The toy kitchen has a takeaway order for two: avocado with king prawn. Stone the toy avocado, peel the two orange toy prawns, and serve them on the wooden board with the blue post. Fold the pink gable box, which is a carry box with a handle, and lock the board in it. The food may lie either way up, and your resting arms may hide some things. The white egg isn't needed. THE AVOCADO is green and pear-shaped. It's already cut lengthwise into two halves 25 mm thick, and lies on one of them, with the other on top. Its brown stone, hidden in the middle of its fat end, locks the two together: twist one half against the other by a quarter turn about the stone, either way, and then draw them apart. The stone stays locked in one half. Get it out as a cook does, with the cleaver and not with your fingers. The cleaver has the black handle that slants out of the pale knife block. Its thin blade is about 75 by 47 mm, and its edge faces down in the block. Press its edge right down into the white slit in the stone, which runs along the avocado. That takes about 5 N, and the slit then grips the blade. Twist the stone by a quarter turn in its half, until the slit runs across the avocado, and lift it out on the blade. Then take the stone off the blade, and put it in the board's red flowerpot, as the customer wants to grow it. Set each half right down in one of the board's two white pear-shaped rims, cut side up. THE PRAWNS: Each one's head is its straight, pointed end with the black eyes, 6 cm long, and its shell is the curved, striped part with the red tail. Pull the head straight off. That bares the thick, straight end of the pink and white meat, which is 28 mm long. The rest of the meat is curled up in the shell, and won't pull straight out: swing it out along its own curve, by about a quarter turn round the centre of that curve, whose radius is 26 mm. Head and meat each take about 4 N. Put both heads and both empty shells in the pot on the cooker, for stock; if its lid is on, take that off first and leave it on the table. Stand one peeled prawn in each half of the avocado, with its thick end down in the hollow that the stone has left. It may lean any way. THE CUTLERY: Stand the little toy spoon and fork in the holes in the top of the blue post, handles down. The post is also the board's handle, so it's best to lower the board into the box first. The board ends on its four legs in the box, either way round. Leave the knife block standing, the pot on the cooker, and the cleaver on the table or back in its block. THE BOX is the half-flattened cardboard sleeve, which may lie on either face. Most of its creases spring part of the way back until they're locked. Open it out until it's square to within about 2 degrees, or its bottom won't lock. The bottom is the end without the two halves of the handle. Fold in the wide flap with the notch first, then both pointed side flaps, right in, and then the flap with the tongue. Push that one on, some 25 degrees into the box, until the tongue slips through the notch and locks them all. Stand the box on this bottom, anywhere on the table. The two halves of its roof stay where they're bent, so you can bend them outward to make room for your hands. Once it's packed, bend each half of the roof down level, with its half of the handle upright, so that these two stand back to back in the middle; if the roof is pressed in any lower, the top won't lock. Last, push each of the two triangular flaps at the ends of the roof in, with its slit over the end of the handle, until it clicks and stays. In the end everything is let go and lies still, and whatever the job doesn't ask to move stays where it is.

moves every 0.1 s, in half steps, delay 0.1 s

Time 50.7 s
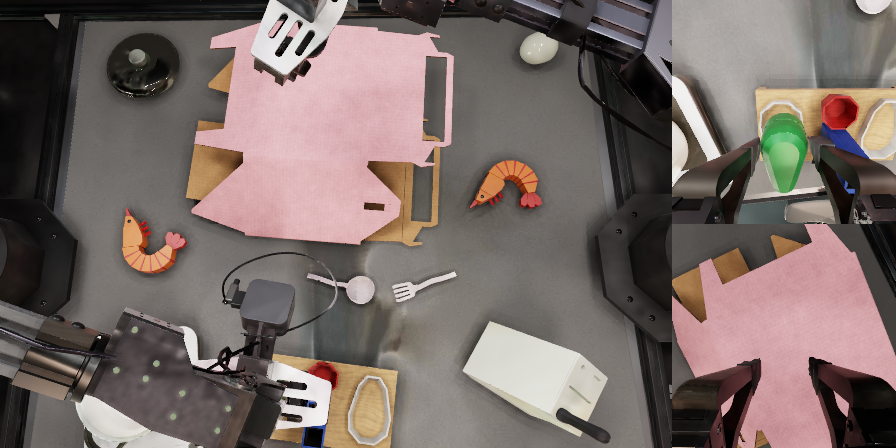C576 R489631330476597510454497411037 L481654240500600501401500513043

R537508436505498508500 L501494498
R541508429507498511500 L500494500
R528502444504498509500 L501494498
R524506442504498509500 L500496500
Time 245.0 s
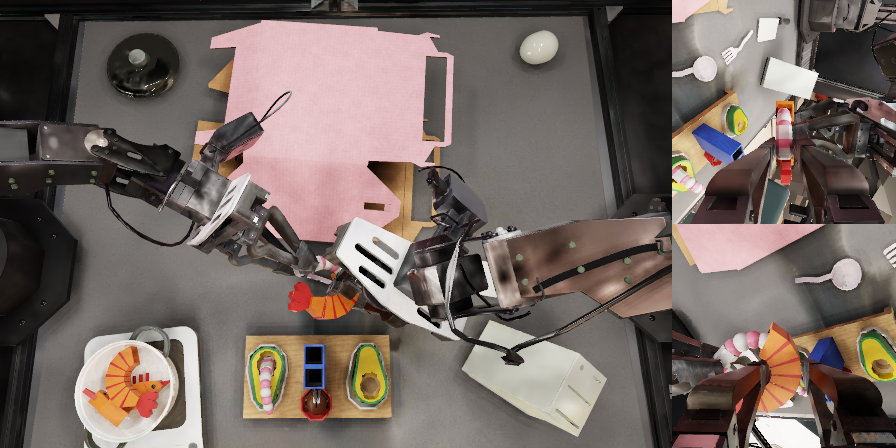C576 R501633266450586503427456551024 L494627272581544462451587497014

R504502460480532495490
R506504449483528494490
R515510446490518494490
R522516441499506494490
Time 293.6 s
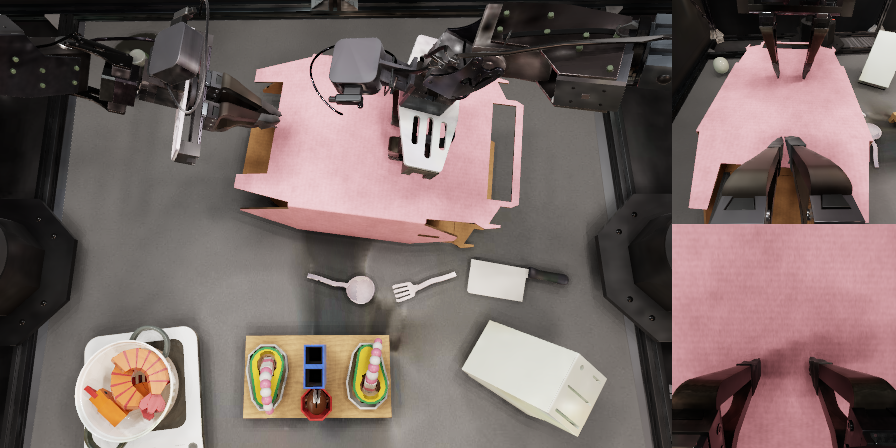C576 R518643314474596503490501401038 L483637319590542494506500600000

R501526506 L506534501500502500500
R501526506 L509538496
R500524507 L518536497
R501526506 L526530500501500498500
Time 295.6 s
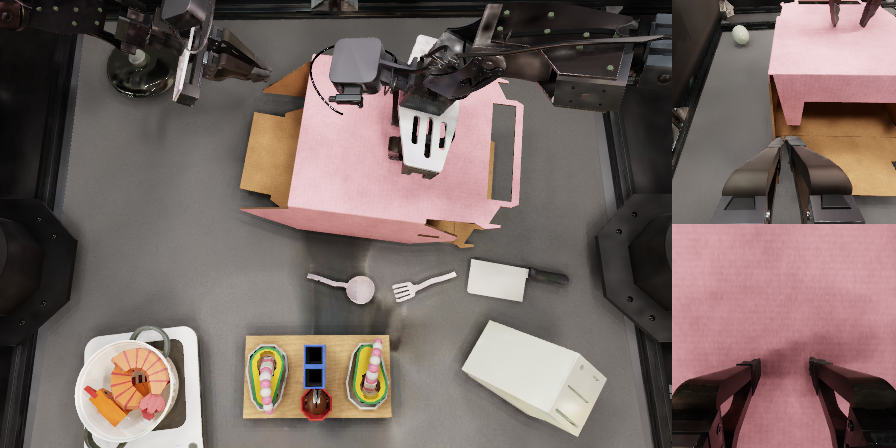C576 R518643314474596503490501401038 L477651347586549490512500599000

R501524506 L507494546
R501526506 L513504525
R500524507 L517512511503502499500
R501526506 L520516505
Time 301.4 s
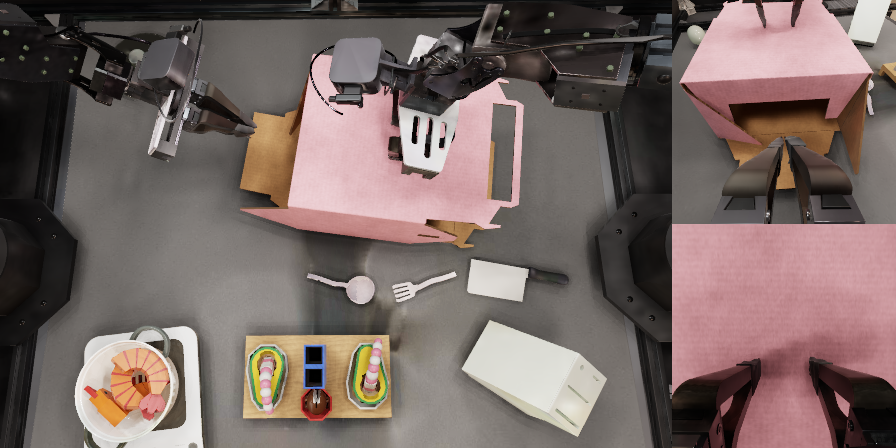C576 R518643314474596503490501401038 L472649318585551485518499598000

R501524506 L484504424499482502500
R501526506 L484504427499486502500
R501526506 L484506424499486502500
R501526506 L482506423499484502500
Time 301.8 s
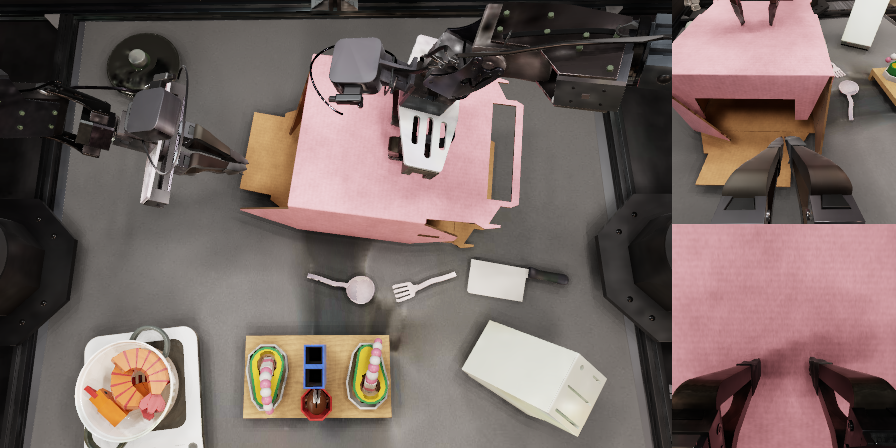C576 R518643314474596503490501401038 L470649304586552495507499600000

R501524506 L483506428499484502500
R501524506 L488518432498484503500
R501524506 L490528437498482503500
R501526506 L491530438495484504500
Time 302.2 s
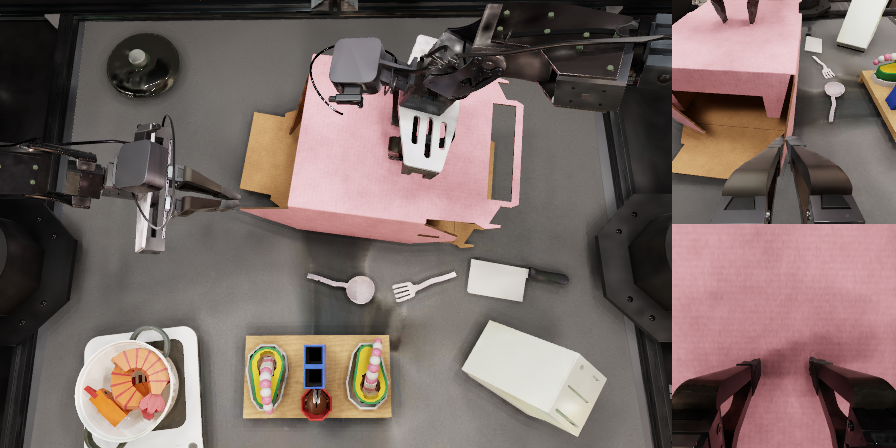C576 R518643314474596503490501401038 L469651292586551503499497600000

R501526506 L502532463493488503500
R501524506 L508536486493490503500
R501526506 L514534504494494501500
R501524506 L515526502
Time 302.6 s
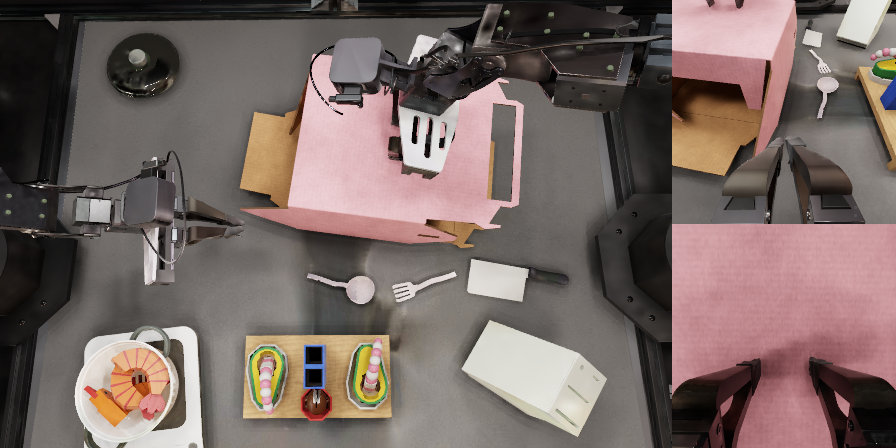C576 R518643314474596503490501401038 L470656289585553505494500600000

R502526508 L516518501501500498500
R501524506 L516512501
R501526506 L517512499
R501526506 L515512498
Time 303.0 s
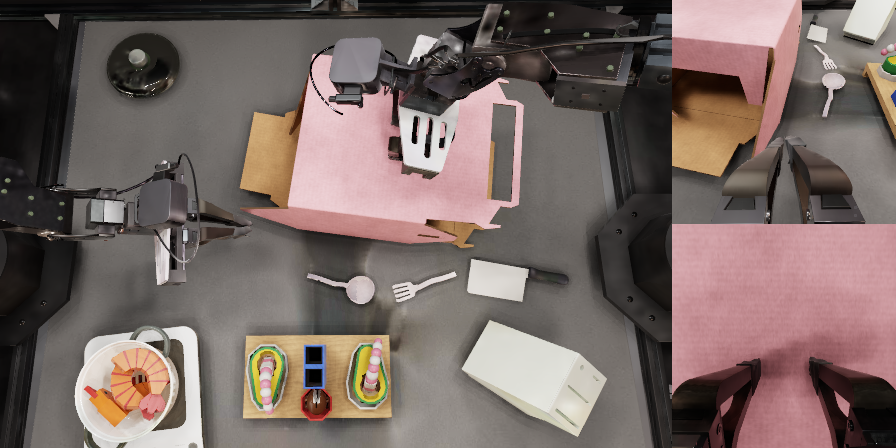C576 R518643314474596503490501401038 L472659290585552507492499600000

R501524506 L517512499499500497500
R501524506 L511508497
R502526504 L508504495
R501526506 L506500494
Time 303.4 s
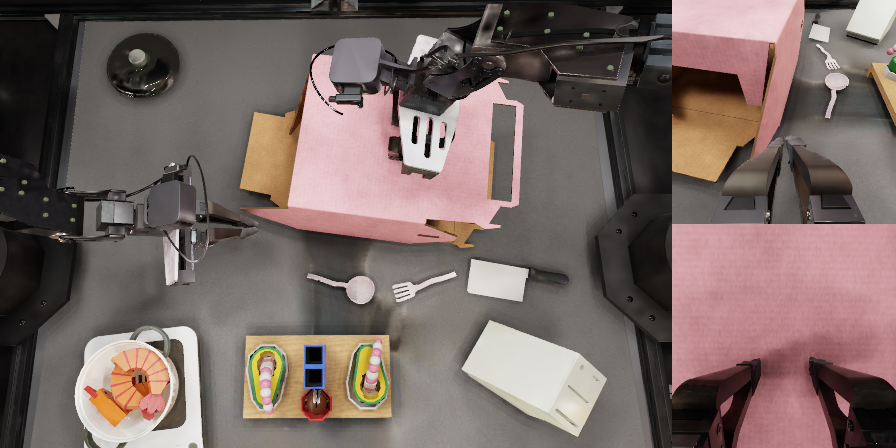C576 R518643314474596503490501401038 L473660290585552507491500600000

R501524506 L505500496
R501526506 L505500496
R501526506 L503500495
R501526506 L505500496
R501524506 L503500495
R502526508 L505498496
R500524507 L503500495
R501524506 L500502496
R502526504 L500500496
R501524506
R500524507
R503526507
R501524506 L500502496
R501526506
R501526506 L506500513
R501526506 L510498530499498502500
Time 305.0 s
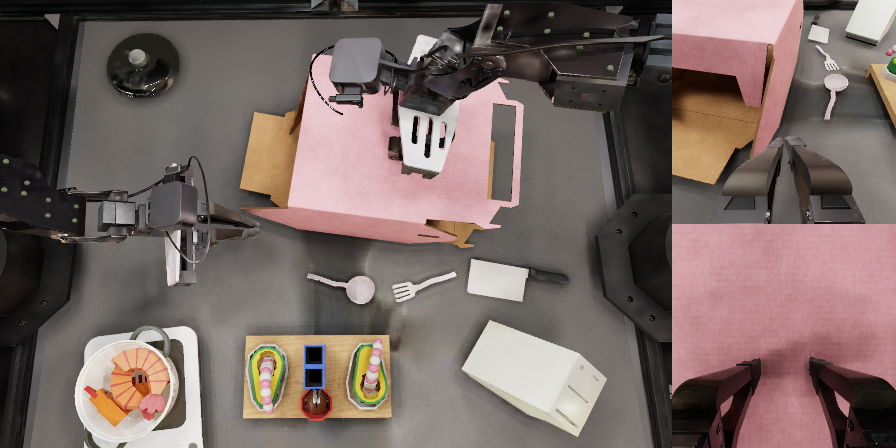C576 R518643314474596503490501401038 L474660290586551506494499600000

R501524506 L512498545
R501524506 L513500551
R501524506 L518500547500494500500
R501524506 L524498545500494500500
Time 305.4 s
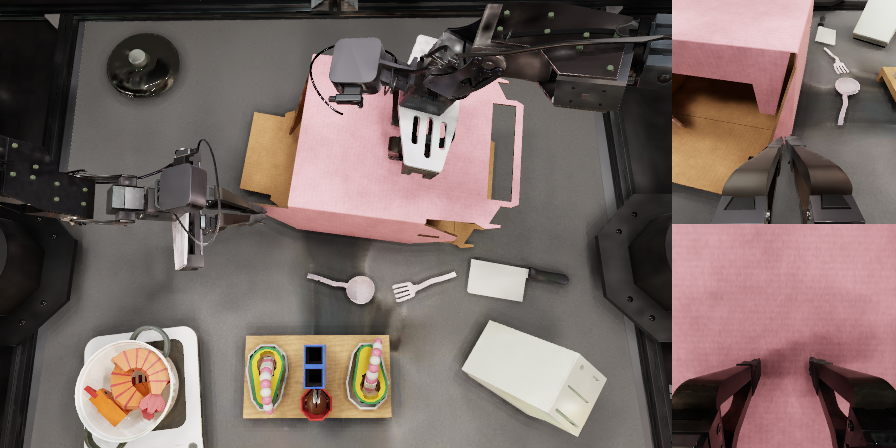C576 R518643314474596503490501401038 L477660296585552507492499600000

R501524506 L530500540498494499500
R501524506 L533498537498492499500
R501526506 L537498528501492498500
R501526506 L537498520500492500500
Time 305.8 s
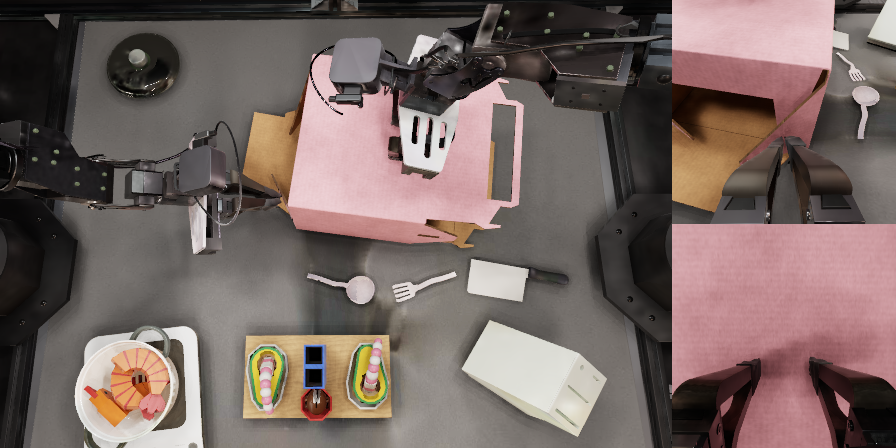C576 R518643314474596503490501401038 L483660302585552510489499599000

R501524506 L526496511
R502524508 L516494505
R501524506 L478496510500506500500
R501524506 L447494517501510503500
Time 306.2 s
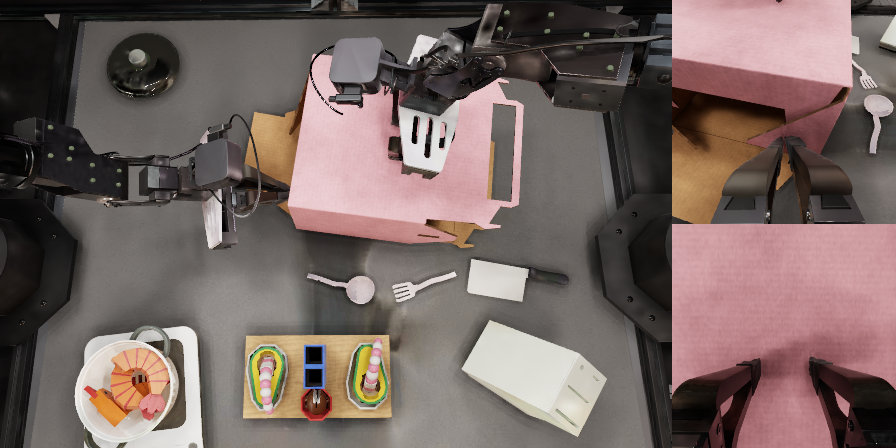C576 R518643314474596503490501401038 L484660302585552509490499599000

R501524506 L439494523500508504500
R501526506 L430496525500510504500
R501526506 L423500518500514507500
R500524507 L437498518500510504500
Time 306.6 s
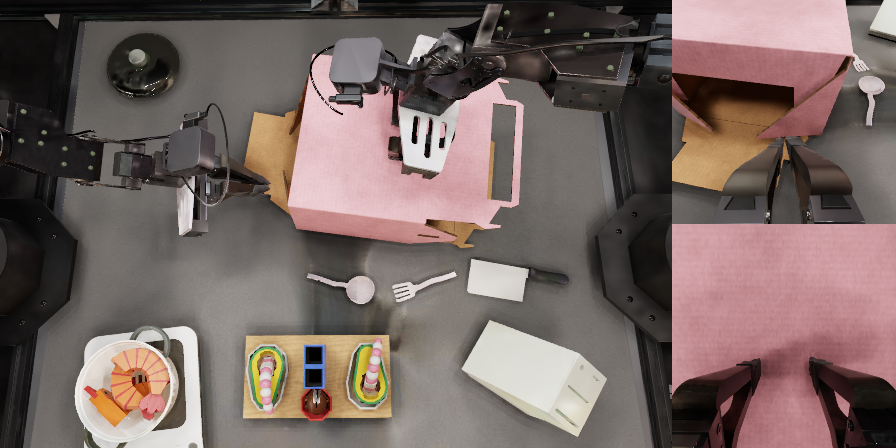C576 R518643314474596503490501401038 L473660306584555503497499600000

R502526508 L435502521500512507500
R500524507 L428506521499516509500
R501526506 L440504521500510507500
R501526506 L466514533500508504500
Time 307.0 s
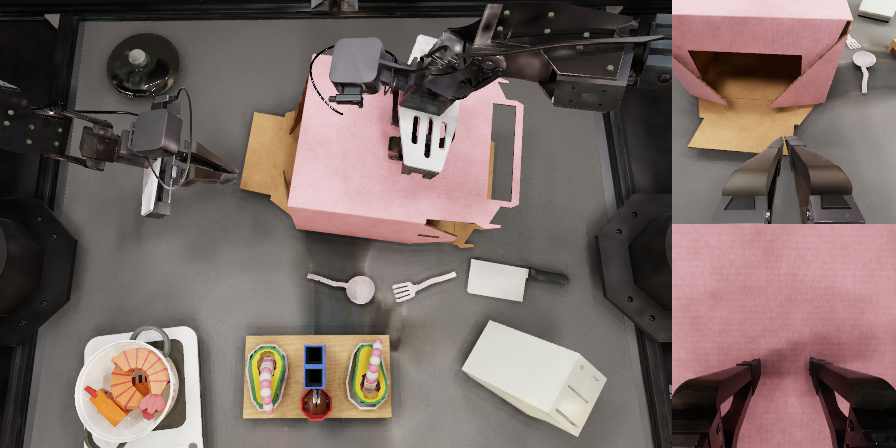C576 R518643314474596503490501401038 L462661311581558496506499600000

R502526508 L490522539500510504500
R501526506 L497524550497508505500
R501526506 L499516544
R500524507 L500518531499502502500
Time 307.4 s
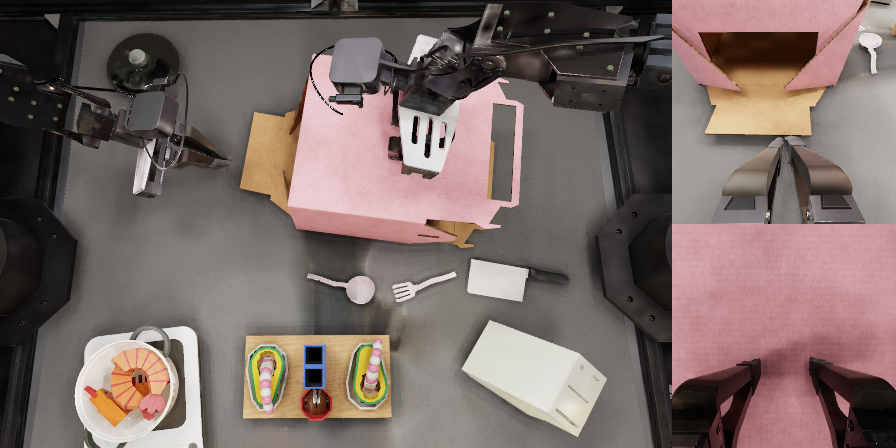C576 R518643314474596503490501401038 L462664317579560491511499599000

R501526506 L501520524499502502500
R501524506 L501520522
R501526506 L499516521
R501526506 L500514519502500501500
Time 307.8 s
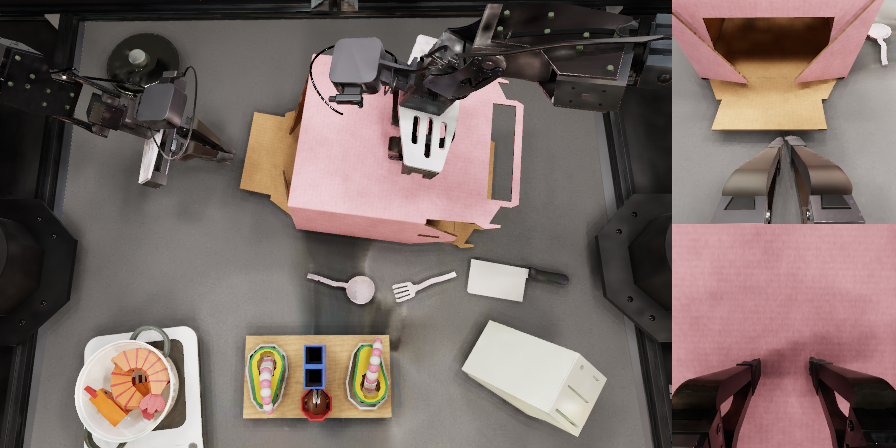C576 R518643314474596503490501401038 L462667319578561490513500599000

R501524506 L500512519
R501526506 L500512519
R501524506 L497514520
R501524506 L498508515
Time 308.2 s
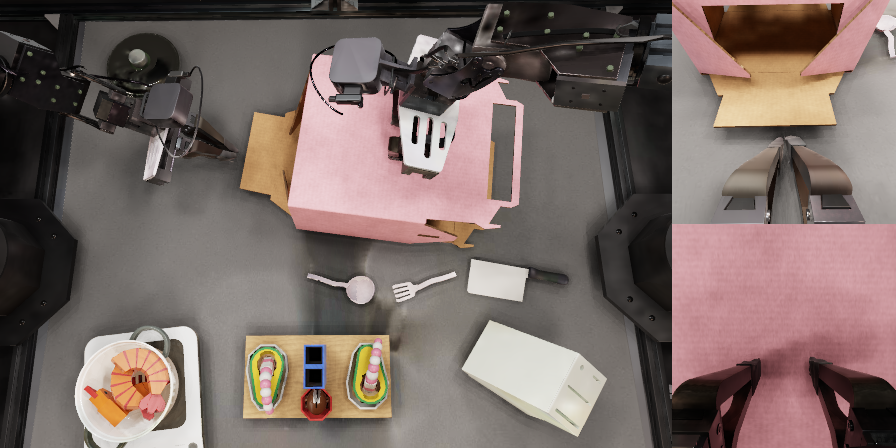C576 R518643314474596503490501401038 L463670321578562489514499599000

R501524506 L500502512
R501526506 L499500509
R501524506 L499498509
R501526506 L497498508
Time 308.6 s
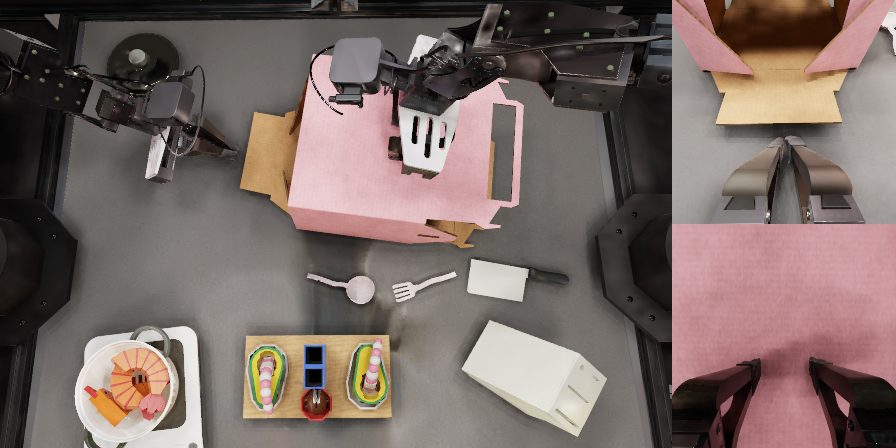C576 R518643314474596503490501401038 L462670322578562489514499599000

R501526506 L497498508
R501526506 L497498508
R501524506 L497498508
R501524506 L497498508
R501526506 L499498506
R501524506 L498498503
R501526506
R501526506
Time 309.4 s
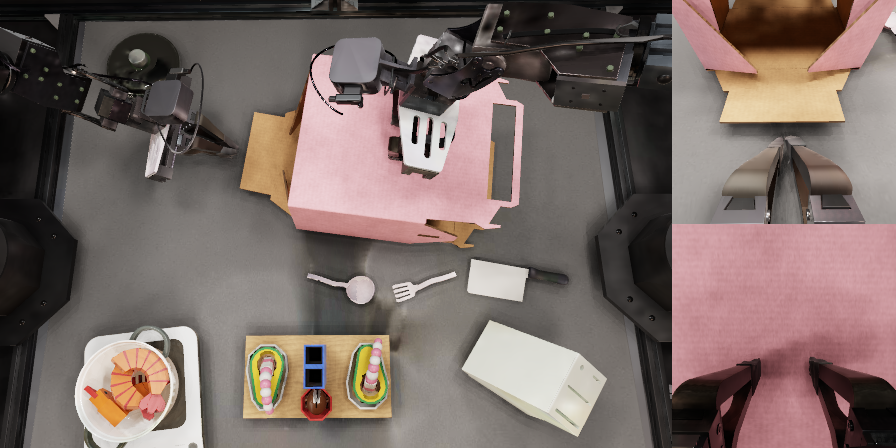C576 R518643314474596503490501401038 L462670322578562490513499599000

R501526506
R502524508
R503524507 L500508500
R501524506 L498514499498500499500
R501526506 L512512496497502498500
R501526506 L526508492498502496500
R501524506 L539504491500502493500
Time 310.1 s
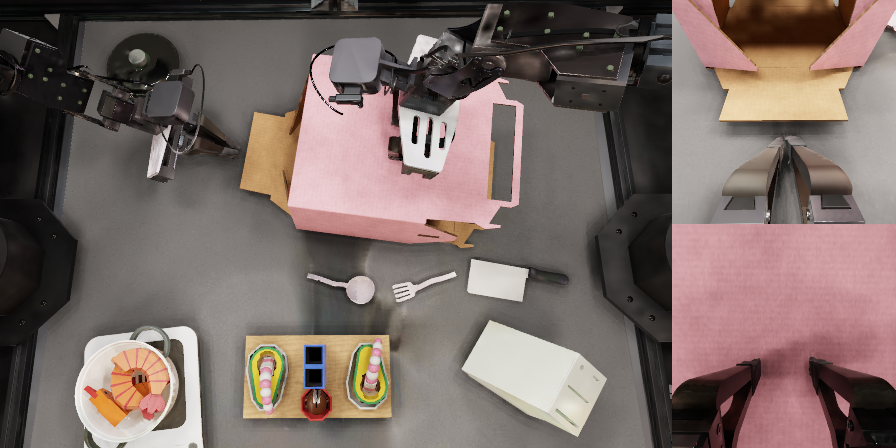C576 R518643314474596503490501401038 L463672323579560490512500599000

R501524506 L543504487498502492500
R501526506 L539482486499502490500
R501526506 L534460491498502487500
R500524507 L537450490500504486500
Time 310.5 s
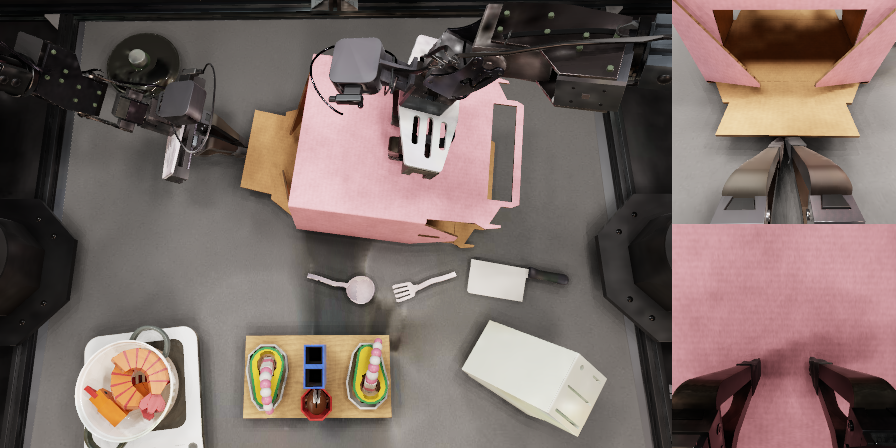C576 R518643314474596503490501401038 L469670322582556490512500599000

R501524506 L540444492501502484500
R501526506 L542456489498502485500
R501524506 L549466486498504485500
R501526506 L553470486498504485500
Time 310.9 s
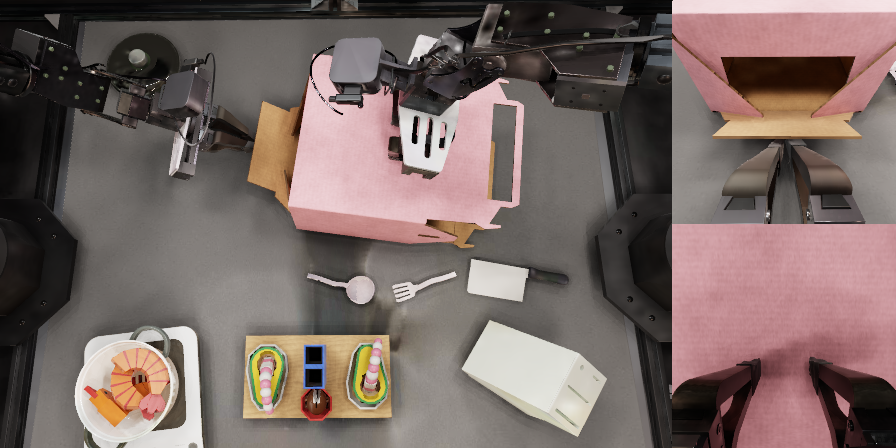C576 R518643314474596503490501401038 L475663322587548490512499599000

R501524506 L557474484498502485500
R501524506 L557478484497502489500
R503526507 L557478484499502494500
R501524506 L553486483
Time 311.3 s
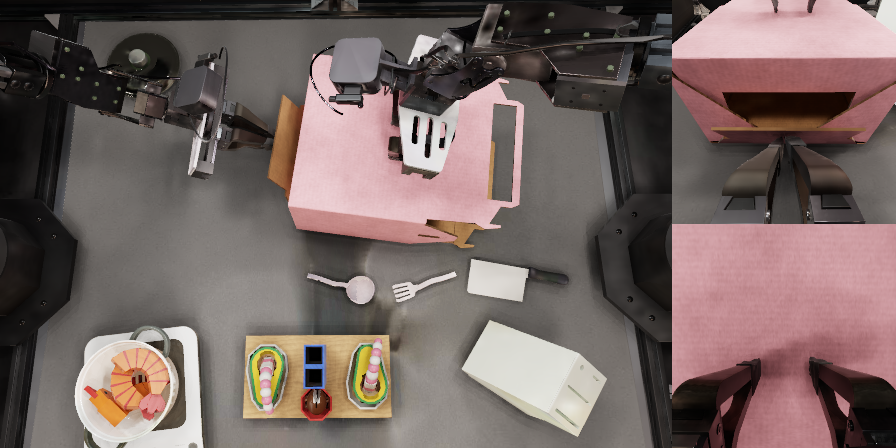C576 R518643314474596503490501401038 L484658321590543490512499599000

R501526506 L550492484
R501526506 L547496485
R501526506 L547500485
R502524508 L544504485
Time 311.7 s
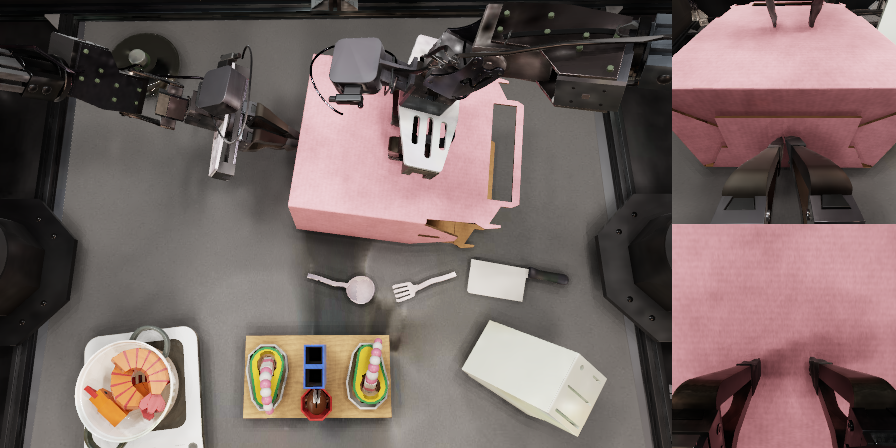C576 R518643314474596503490501401038 L490658320590542490512499599000

R503526507 L543506487
R500524507 L542508486
R500524507 L540510485
R500524507 L528506485
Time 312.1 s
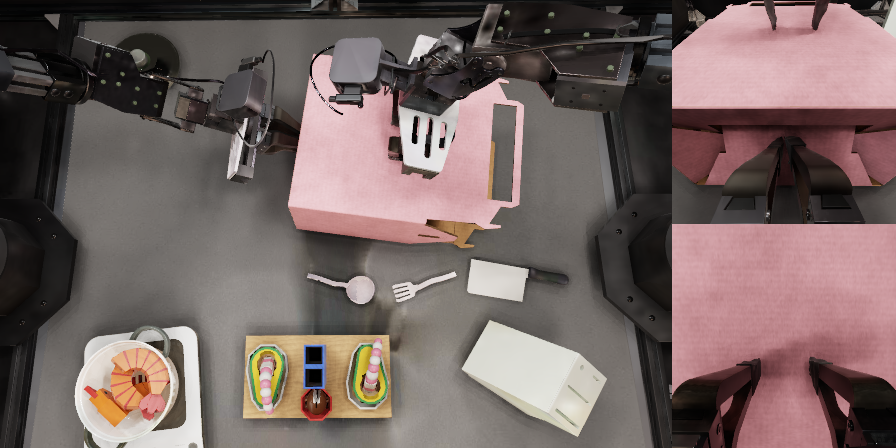C576 R518643314474596503490501401038 L495659319590542489512500599000

R501524506 L519502488
R501526506 L512500489
R503526507 L512498489
R500524507 L492496490
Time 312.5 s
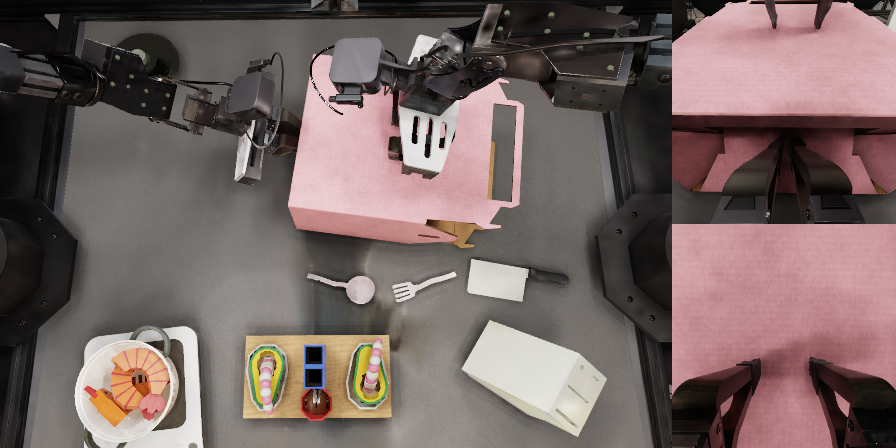C576 R518643314474596503490501401038 L496660319590542490512500599000

R501526506 L474492493501504498500
R501524506 L458494495
R501526506 L452494498
R501526506 L451494500
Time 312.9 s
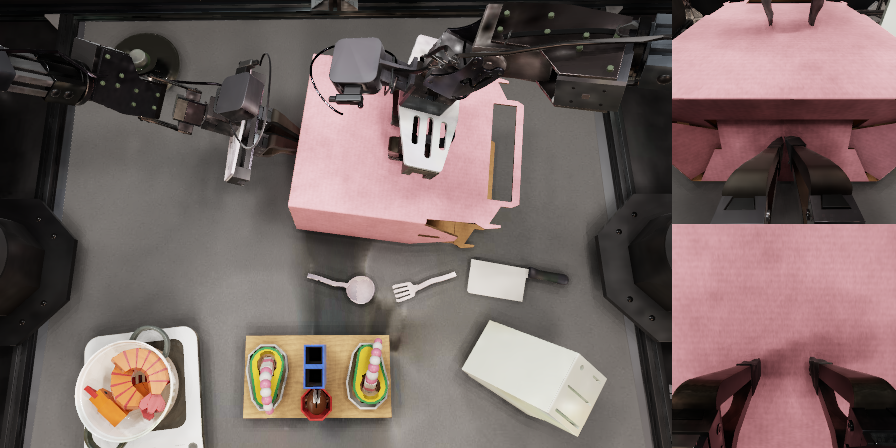C576 R518643314474596503490501401038 L491660319590542488513500599000

R501524506 L454496498
R502526508 L465496495
R501526506 L472496497
R501526506 L475496494
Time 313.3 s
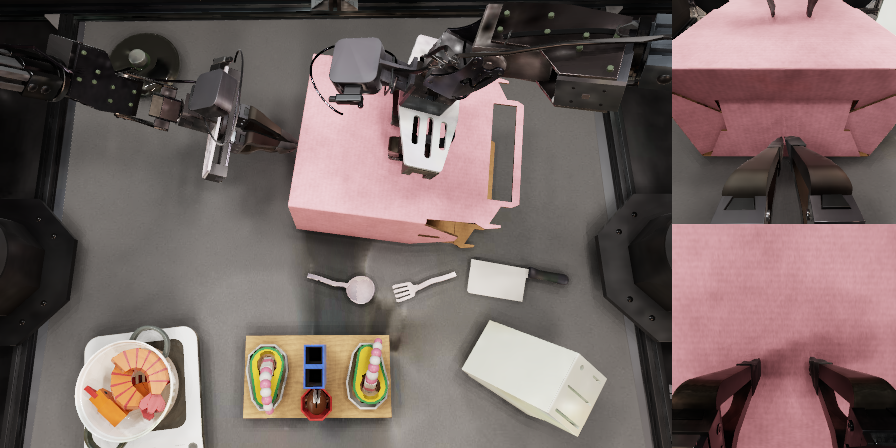C576 R518643314474596503490501401038 L484660320590542488513500599000

R501526506 L476496497
R501524506 L479498496
R501524506 L479496496
R501526506 L480496495
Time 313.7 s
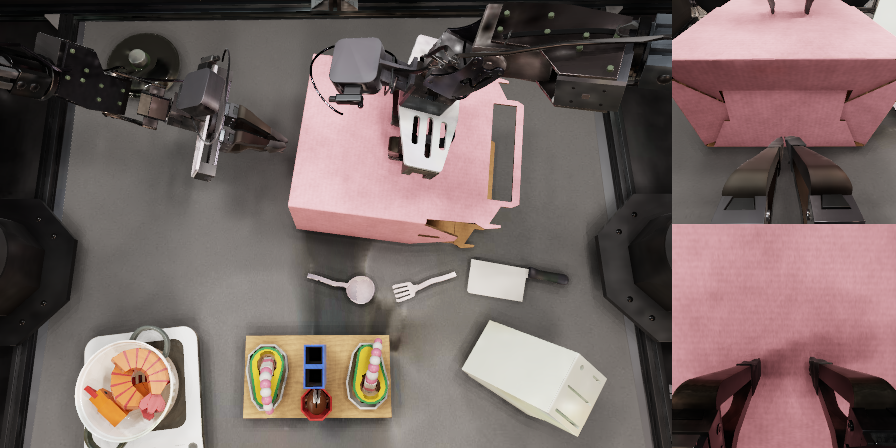C576 R518643314474596503490501401038 L481660320590542488513500599000

R501526506 L480498495
R501524506 L484498495
R501524506 L492498495
R501524506 L494498494
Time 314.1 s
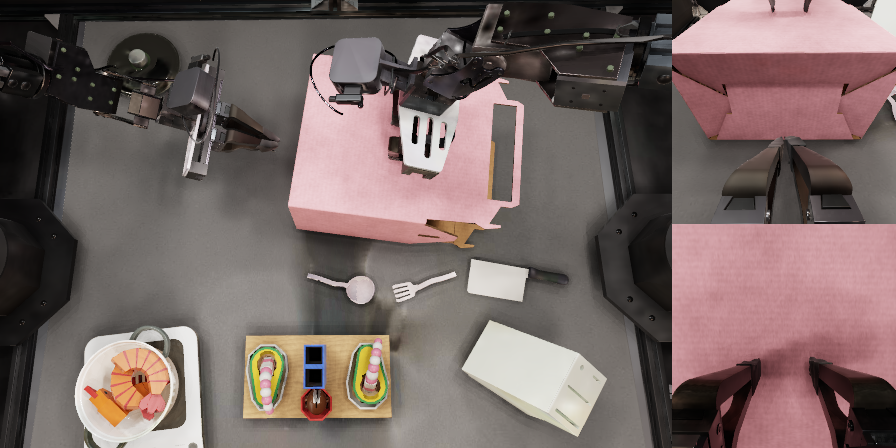C576 R518643314474596503490501401038 L479660321590542489513500599000

R501526506 L497498493
R501526506 L497498493
R501526506 L497496493
R500524507 L497498493
R501526506 L497498493
R501524506 L498498492
R501526506 L497496493
R501524506 L497500493
R501526506 L497498493
R501526506 L497498493
R500524507 L497498493
R501526506 L498498492
R503496507503502499500 L489490484507498504536
R503466502507500504500 L483482475514494508536
R504438500509500508500 L479478466518490513526
R500436500508500510500 L484484464513494510507
